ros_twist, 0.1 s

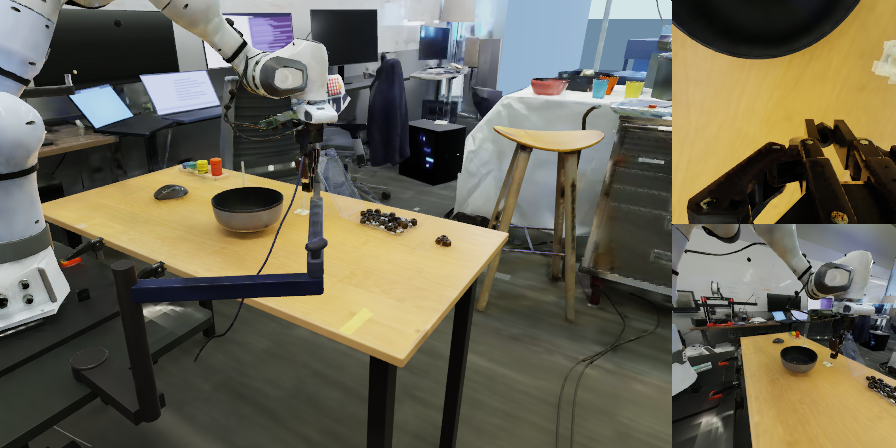R 604 -197 110, -4 2 -100, 93 36 -3, 16. Camera -316 -940 501, 75 53 -39, 58 -81 0

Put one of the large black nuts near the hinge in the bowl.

twist: {linear: {x: -0.052, y: 0.073, z: 0.002}, angular: {x: 0.00, y: 0.00, z: 0.00}}
gripper: {position: 0.000}
